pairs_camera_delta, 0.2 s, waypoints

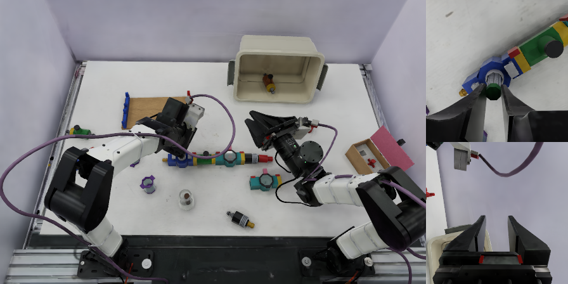R 109 -65 878, -51 -80 32, 24 -49 -84, 34. L -99 25 1013, 23 7 97, 88 41 -24, 16. Camera 954, 1 -52 -85

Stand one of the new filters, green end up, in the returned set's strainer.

R: position x=+0 y=+0 z=+0 rotation rx=+0.1 ry=+0.0 rz=+0.0 grip=-1 | L: position x=+0 y=+0 z=+0 grip=+39
